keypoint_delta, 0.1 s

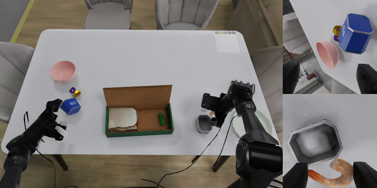R 327 811 345, -9 100 3, 32 0 95, 52. L -345 738 341, 14 52 84, -43 80 -42, 67. Camera 896, 1 87 49, 100 -1 0

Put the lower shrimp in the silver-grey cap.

R485506494505500503497500496 L500500500498503498502496502
